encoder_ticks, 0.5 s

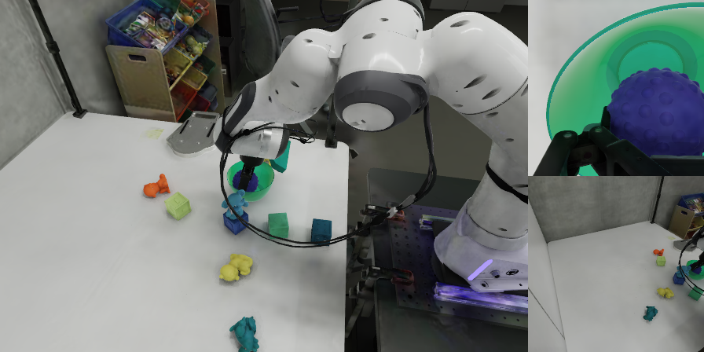R joints 10 57 -30 -106 78 154 -77, 586 -236 42, 24 1 -97, 1 100 1, 80. Camera 393 504 813, 12 -71 -70, -99 -17 0
2164,2695,1704,841,2940,3795,1171,80

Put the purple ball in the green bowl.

2164,2696,1705,842,2942,3797,1168,88
